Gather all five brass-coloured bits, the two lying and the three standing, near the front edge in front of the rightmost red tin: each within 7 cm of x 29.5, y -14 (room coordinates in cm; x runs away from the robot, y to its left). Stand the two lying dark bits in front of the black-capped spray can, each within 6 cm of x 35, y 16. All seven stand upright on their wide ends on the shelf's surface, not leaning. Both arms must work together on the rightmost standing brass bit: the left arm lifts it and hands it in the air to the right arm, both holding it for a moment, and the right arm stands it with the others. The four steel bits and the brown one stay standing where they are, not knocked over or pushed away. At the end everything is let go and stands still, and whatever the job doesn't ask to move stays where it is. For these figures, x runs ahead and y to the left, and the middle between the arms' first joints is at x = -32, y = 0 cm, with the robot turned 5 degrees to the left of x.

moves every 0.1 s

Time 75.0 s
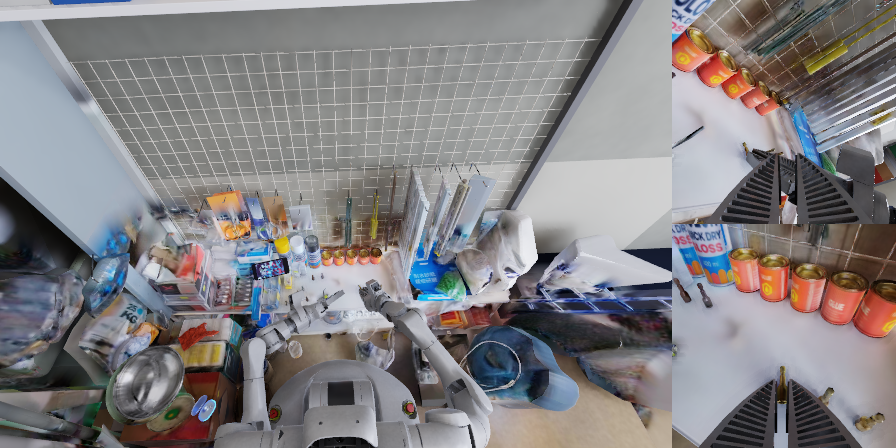C550 R521823419468567568589496546011e580767287 L500792402578523559547417470017e419775270

R500492497503497500490 L527510527501511501500e478483556
R499480496506494499490 L514507525501505502500
R499474492517487497490 L508500514
R498472490526480496490 L501499507
R498481484528479496490 L499499503
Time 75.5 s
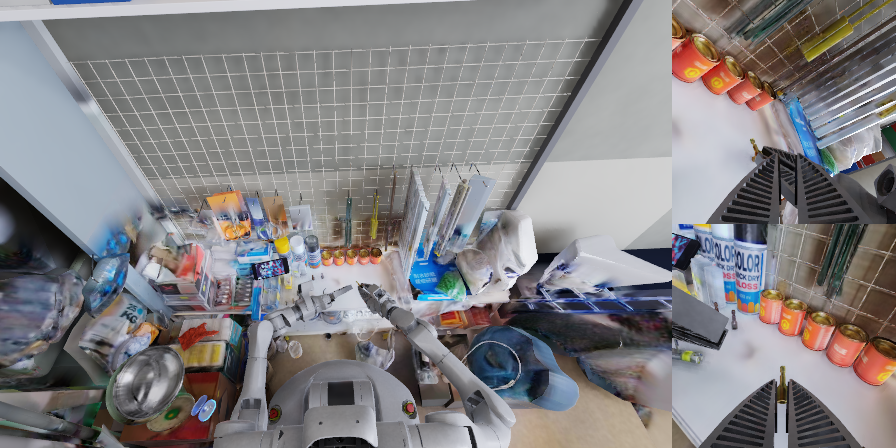C550 R519810418455547576577478560011e591764278 L506795409582524552546418466017e415770284

R500491487518486498490 L499500502
R499494488518487498490 L499499502
R499493492516490498490 L500499502
R498492489519489499490
R498493492514492500490 Le494497501
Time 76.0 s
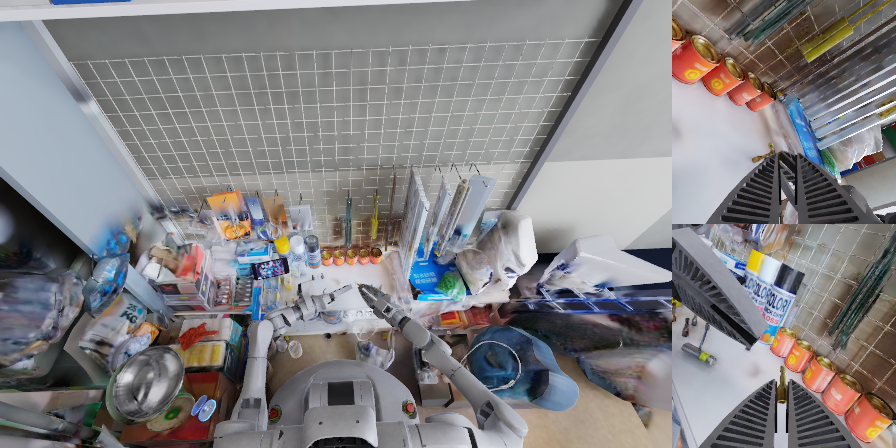C550 R518804413439523576563456564011e596762270 L507795409582524552546418466017e414770285

R497491491517490501490 Le493497501
R496492493515492500490 L497500501
R496489494513494500490e486510505
R496486496513495501490
R499490498508497501490
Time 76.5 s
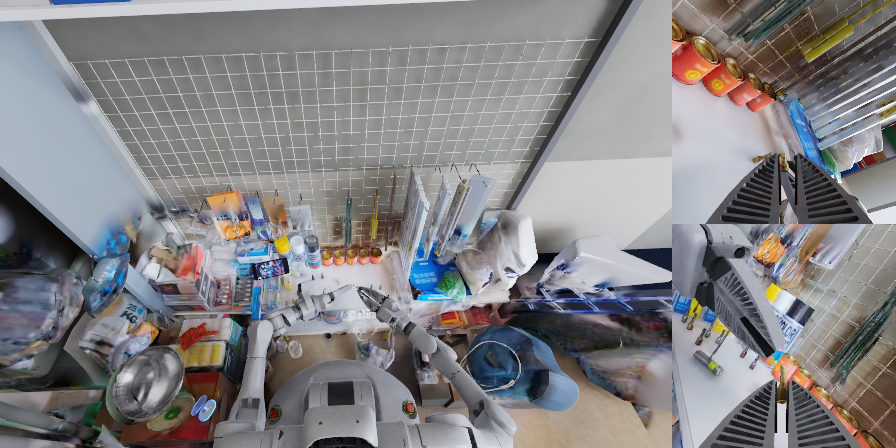C550 R516800409430506571556442559011e591765271 L506795409582524553546418466017e413769285

R500494501503499501490
R500497502
R500498501
hold
hold
L507502505498501499500
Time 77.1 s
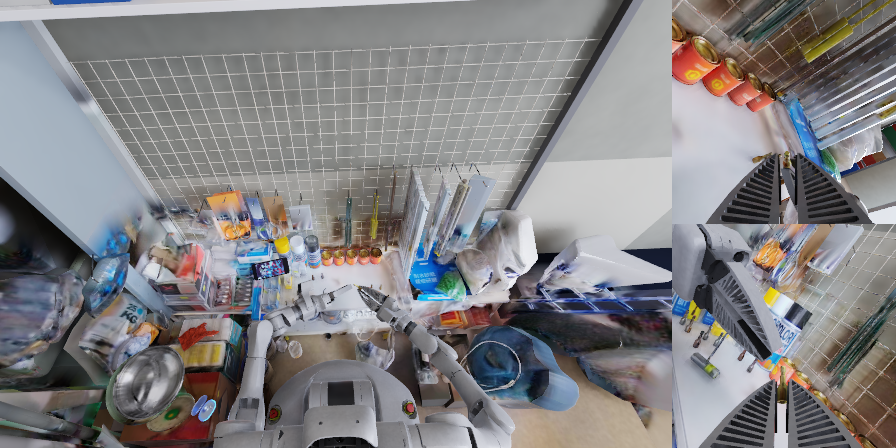C550 R516799410430505571556441559011e590766272 L506795410582524552546418466017e413769285

L513505510496501499500
L514503510497501499500
L514501507
L509502505
L505501504
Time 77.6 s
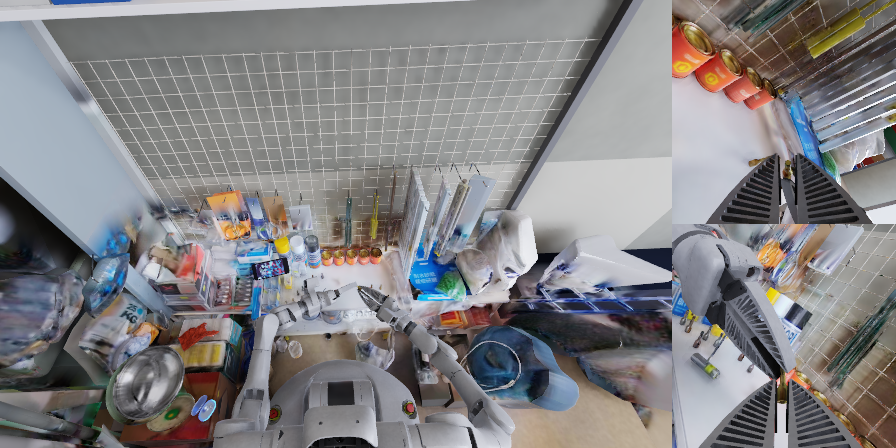C550 R516799409430505571556441559011e590766272 L512797413583525551545416468017e416768291

L502500502500500500483
L501500501500500500483
L500501500500500500494
L500501500500500500495
L500501500500500500495
hold
R500500500500500500514
R500500500500500500511
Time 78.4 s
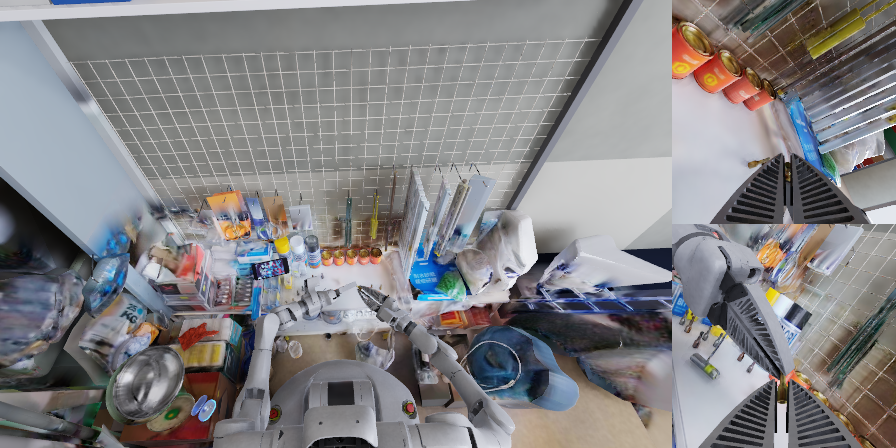C550 R516799410430504571556441559015e591765271 L512797414583525551544416468006e416768291

R510499496498502501509
R521498492495504502500
R540499495486513506500 L503500500502500503495
R548501497480519510500 L505500499504499505495
R549506496475523514500 L510502498510498513495
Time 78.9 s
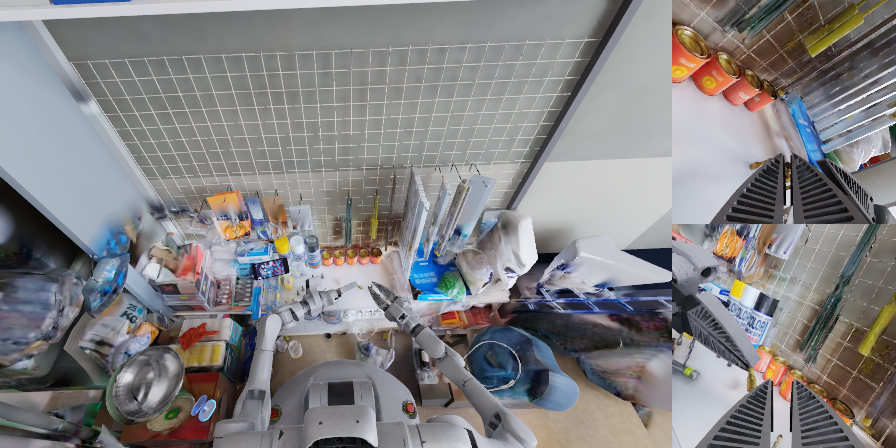C550 R531794410444510582574461555019e599760262 L513797414580528553550421465006e417768291

R550507498473526517500 L513507498514498521495
R544507498476524517500e506491477 L517508497517499527495
R537508498480522516500e497501485 L517511498518499531495
R528508499486516512500 L518512498516502533495
R522504500492509507500 L518513499514503534495
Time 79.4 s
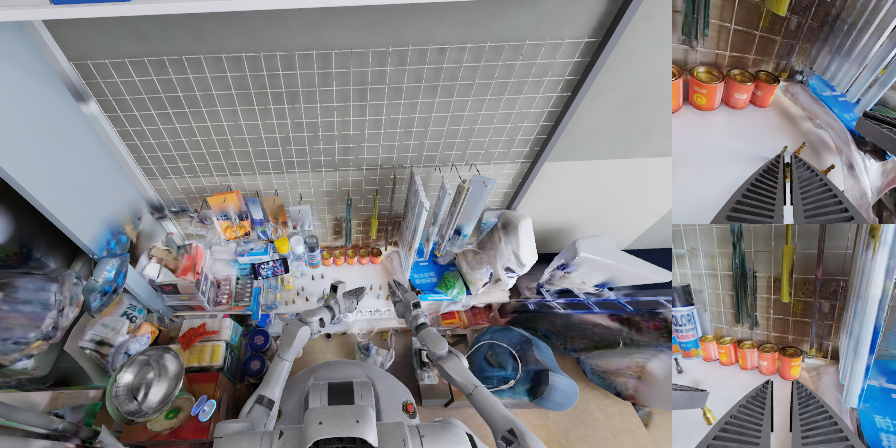C550 R550794412471527592595497531019e602756254 L522805412562548562578463450006e421770291

R514503500496504503500 L517515502511504532495
R505504499 L518516502508505529495
R502504498 L512518503504504519495
R502503499 L508516504502502508495
R503503499 L502513503501500503495
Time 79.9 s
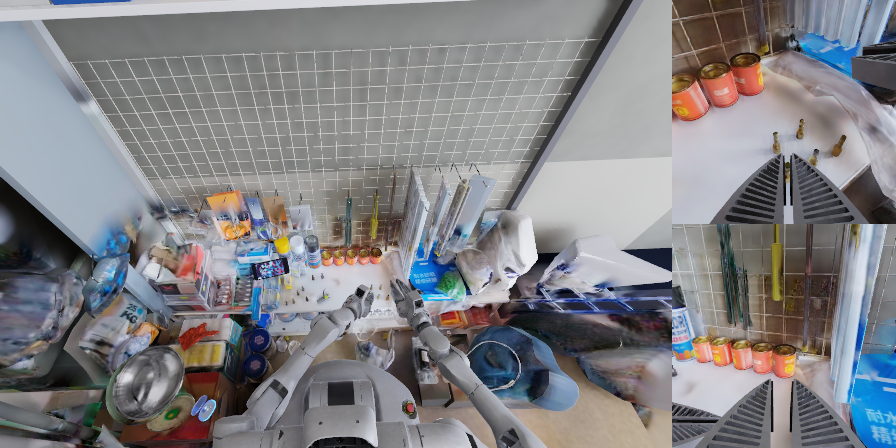C550 R553794412473529592596500528019e602756253 L530816412543563565582503442006e430765303

R503503499 L501506501
R502502499 L499502501
R501502499 L499503501
L500502500
L499502500
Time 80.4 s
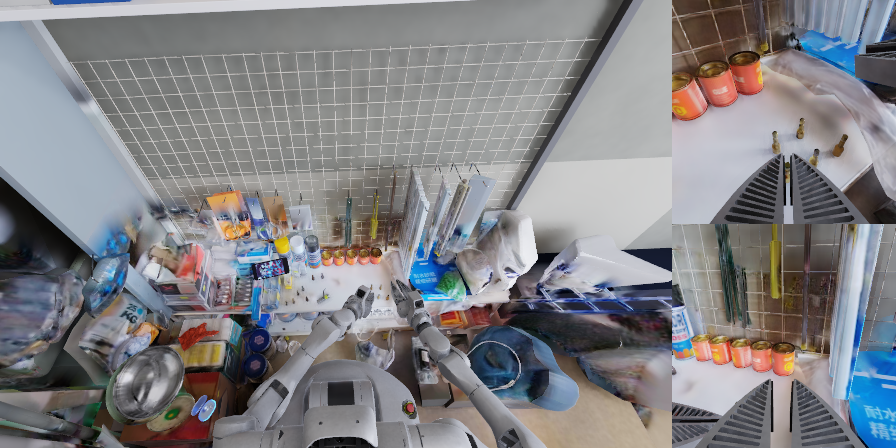C550 R553794412473530592596500528019e602756253 L530817412543563565582503443006e430765303

L499502499
L499502499
L499502499
L499502499
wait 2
L499501499500500500514
L499501499500500500513
L495492493500500500511
L492482487
L488472481
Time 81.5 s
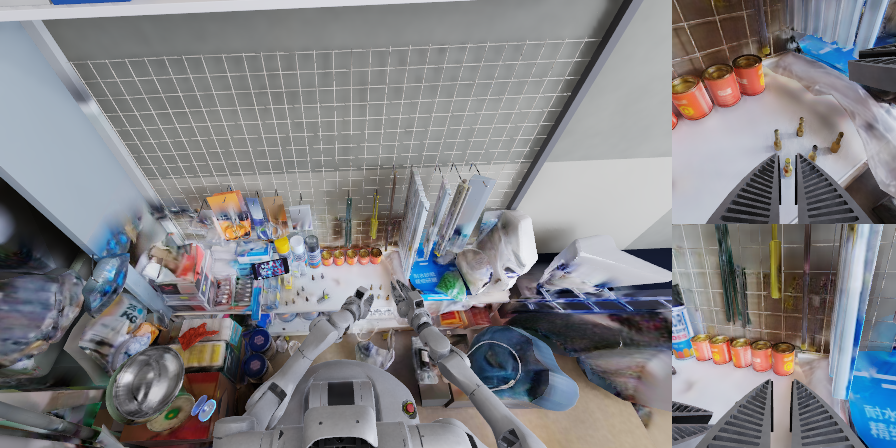C550 R553794412473530592596500528019e602756253 L528813409543563565582504443017e429766301

L485467476
L488471479
L492479484
L496489492e496499500
L500494497e496498503
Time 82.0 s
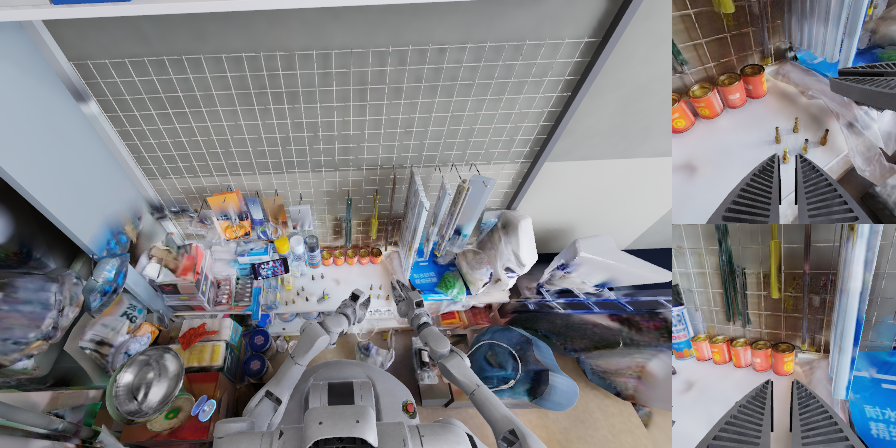C550 R553794412473530592596500528019e602756253 L523803401543563565582503443017e427768297

L499497502
L501496501
L501496501
L502496500
L501497501
L501498501
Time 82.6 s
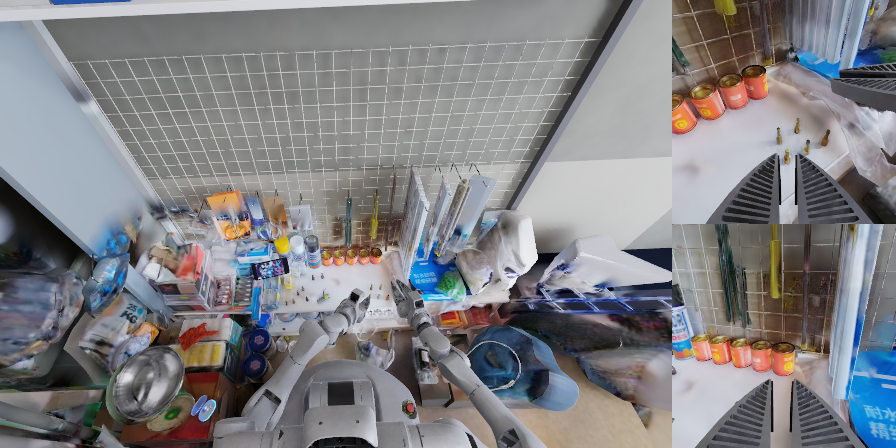C550 R553794412473530592596500528019e602756253 L523803401543563565582504443017e426768297

hold
hold
hold
hold
hold
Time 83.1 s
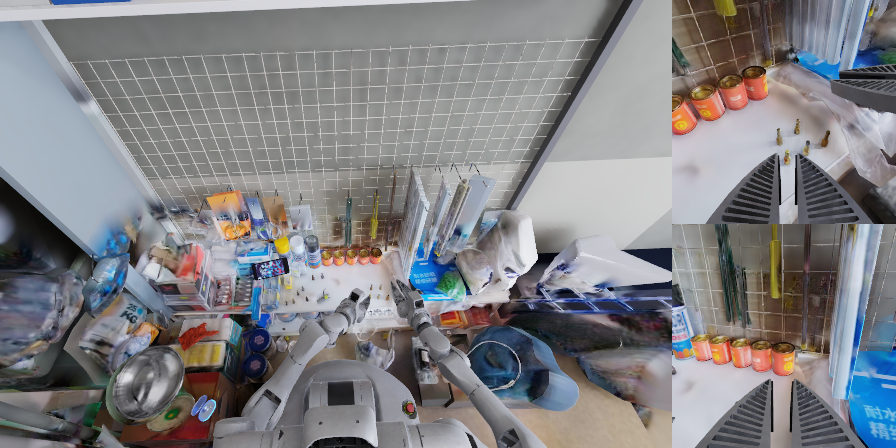C550 R553794412473530592596500528019e602756253 L523802401543563565582504443017e426768297

hold
hold
hold
hold
hold
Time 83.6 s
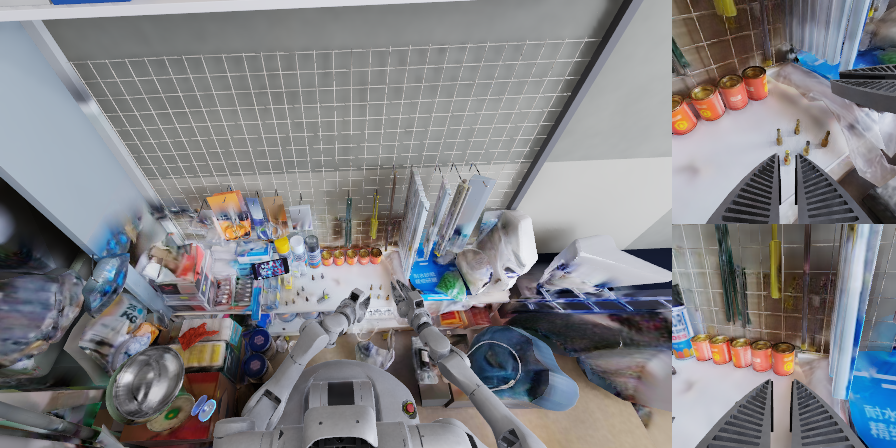C550 R553794412473530592596500528019e602756253 L523802401543563565582504443017e426768297

hold
hold
hold
hold
hold
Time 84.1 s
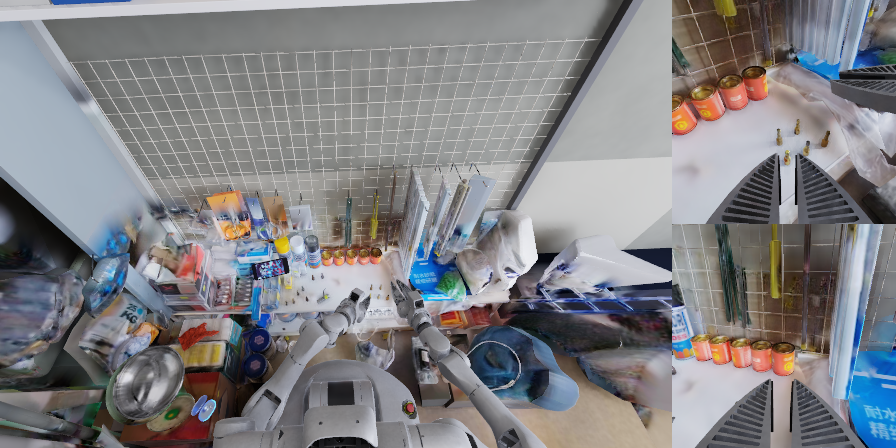C550 R553794412473530592596500528019e602756253 L523802401543563565582504443017e426768297

done
